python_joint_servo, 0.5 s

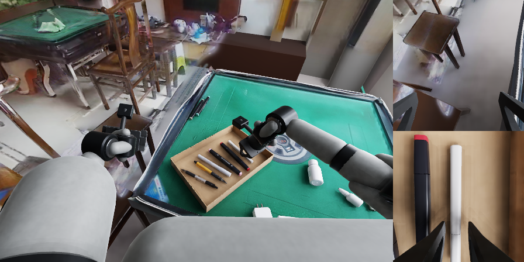R joints -22 31 -37 -99 35 67 -2, 516 -110 24, 27 22 -94, 60 -80 -1, 25. L joints 15 41 8 -131 39 55 19, 519 311 104, 74 14 -66, 1 -98 -20, 89. Torso joints 637. Base. Camera 59 57 605, 70 2 -72, 2 -100 -1
right.servo_j([-0.389, 0.547, -0.649, -1.730, 0.609, 1.162, -0.043])
right.gripper.move(0.025)
left.servo_j([0.256, 0.711, 0.133, -2.281, 0.673, 0.965, 0.335])
left.gripper.move(0.089)
torso.move(0.637)
base.move(0.000, 0.000, 0.000)

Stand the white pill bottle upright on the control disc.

right.servo_j([-0.396, 0.578, -0.579, -1.842, 0.713, 1.281, 0.027])
right.gripper.move(0.027)
